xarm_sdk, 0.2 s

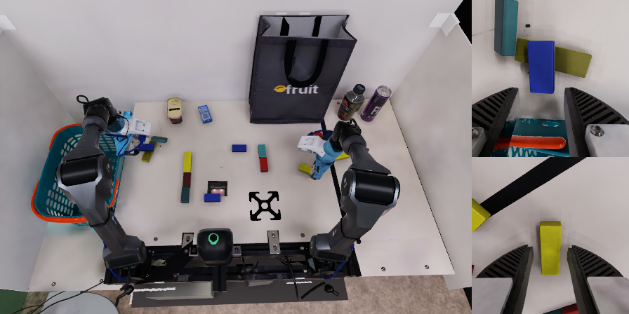R 294 -315 32, 4 11 -99, -88 47 2, 42. L 398 328 55, 13 -13 -98, -99 6 -14, 43. Camera -158 -3 931, 49 -3 -87, -3 -100 2
right.set_servo_cartesian([293.8, -315.2, 32.1, 179.0, 6.5, -118.3])
right.set_gripper_position(374)
left.set_servo_cartesian([398.1, 328.0, 54.6, -172.1, -7.0, -94.3])
left.set_gripper_position(381)

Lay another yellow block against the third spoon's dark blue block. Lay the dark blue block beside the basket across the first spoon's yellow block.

right.set_servo_cartesian([295.5, -312.2, 13.2, 179.3, 6.5, -117.5])
right.set_gripper_position(385)
left.set_servo_cartesian([398.7, 329.7, 28.4, -171.3, -6.6, -94.1])
left.set_gripper_position(388)
